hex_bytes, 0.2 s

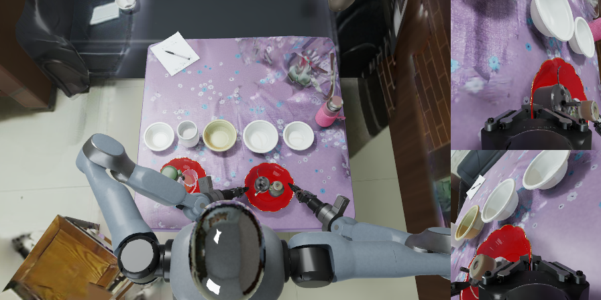R 266 1297 273, -53 53 66, 73 68 4, 5. L 89 1296 256, 63 69 34, 73 -68 4, 5. Camera 1330, 0 95 31, 100 0 0

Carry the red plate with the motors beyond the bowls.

80E7F67EE800800800FFF8028167F57F67FA808FFF
